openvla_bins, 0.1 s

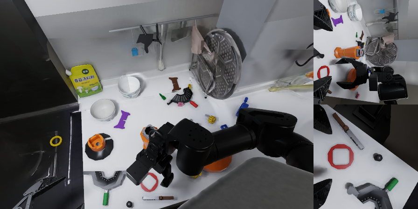R -22 275 667, -18 71 68, -76 -54 36, 92. L -229 238 494, 68 -41 60, 70 60 -39, 92. Camera 766, 0 -56 -83

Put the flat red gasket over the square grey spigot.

128 128 128 128 128 128 255 128 128 128 128 128 128 255
